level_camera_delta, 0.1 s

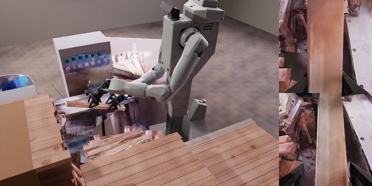R -249 1183 1542, -84 46 -28, -35 -7 94, 67. L -378 1136 1497, -65 74 -18, -36 -8 93, 40. Base. Head 3 58. Camera 1240, 0 56 83, 100 0 0

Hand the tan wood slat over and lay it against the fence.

R499501502500500500501 L500500500500500500460 B500500500 E500500
